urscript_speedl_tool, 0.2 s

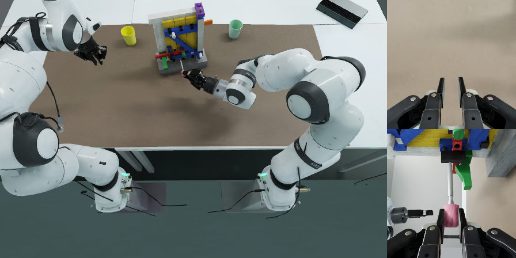R -40 891 675, -88 1 47, 2 100 2, 20. L -426 799 674, -1 100 9, 100 0 8, 22. Camera 1034, 0 92 40, 100 0 0

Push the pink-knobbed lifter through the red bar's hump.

speedl(in_tool([0.024, -0.003, 0.024, 0.00, 0.00, 0.00]), a=5) # right
rq_move(255) # right
speedl(in_tool([0.000, 0.000, 0.000, 0.00, 0.00, 0.00]), a=5) # left
rq_move(191) # left
